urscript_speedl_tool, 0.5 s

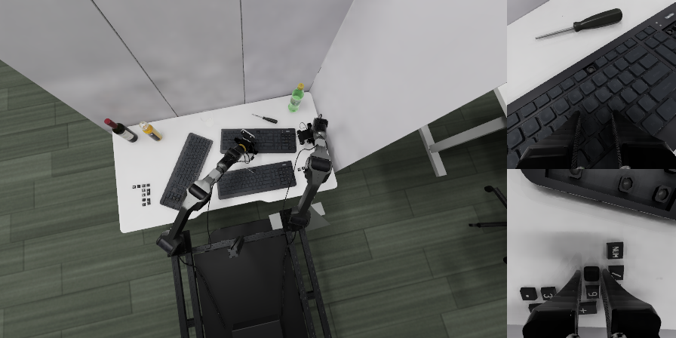R 316 1214 423, 1 100 -3, -24 3 97, 19. L -15 1205 412, 38 75 55, 82 0 -57, 32. Camera 1230, 0 98 21, 100 0 0

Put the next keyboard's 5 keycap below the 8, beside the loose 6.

speedl(in_tool([0.091, 0.018, -0.058, -0.05, 0.00, 0.20]), a=5) # right
rq_move(173) # right
speedl(in_tool([0.000, 0.000, 0.000, 0.00, 0.00, 0.00]), a=5) # left
rq_move(173) # left
